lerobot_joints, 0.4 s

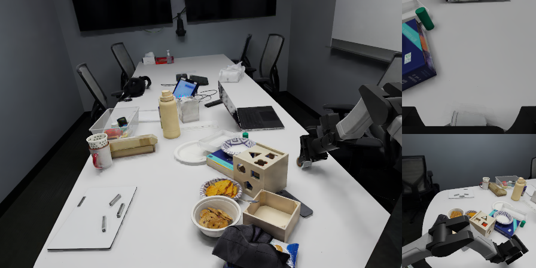R joints -43 153 100 14 -18 -1, 479 -371 24, 75 -27 -61, -46 -87 -18, 41. Camera 82 549 618, 67 -61 -42, -70 -71 -8
{"j1.pos": -42.6, "j2.pos": 153.1, "j3.pos": 99.9, "j4.pos": 13.7, "j5.pos": -17.6, "j6.pos": -1.1, "grip.pos": 56}

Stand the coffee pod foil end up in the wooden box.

{"j1.pos": -47.6, "j2.pos": 153.2, "j3.pos": 109.2, "j4.pos": -6.0, "j5.pos": -35.5, "j6.pos": -22.7, "grip.pos": 49}
